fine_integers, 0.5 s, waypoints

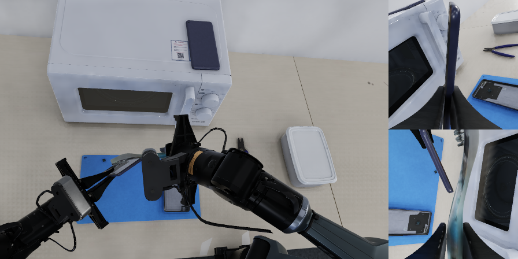R 208 -94 293, 45 30 -84, 86 10 50, 14. L 199 20 195, 62 -76 -19, -76 -52 -39, 6. Camera -5 -10 867, 41 -22 -88, -8 -98 21
20777,-9394,29323,18295,22035,8084,1389,19910,1961,19461,17657,-13348,17830,577

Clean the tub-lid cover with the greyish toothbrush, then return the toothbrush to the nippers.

21079,-8216,29123,18119,22136,7870,0,19797,1831,19686,18566,-9149,15712,0
